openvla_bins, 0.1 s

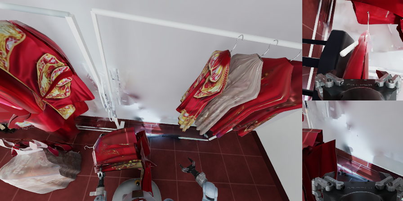R 309 576 1087, -44 -31 84, 88 -34 34, 104. L -516 700 1206, -16 -73 66, 0 -67 -74, 95. Camera 1922, 11 -55 -83

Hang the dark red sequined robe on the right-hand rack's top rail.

128 128 128 128 128 128 255 128 129 128 128 128 128 129
